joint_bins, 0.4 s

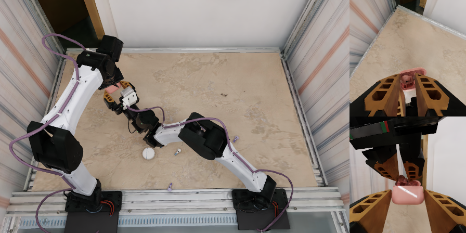R joints 60 145 92 74 20 -8, 370 231 206, 72 59 35, 64 -77 -1, 60. L joints -16 96 95 -66 -22 -42, 385 258 238, 47 27 -84, 49 -87 0, 22. Camera -177 17 950, 49 -1 -87, -2 -100 1

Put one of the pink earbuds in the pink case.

128 128 128 128 128 128 50 127 127 126 129 128 127 48
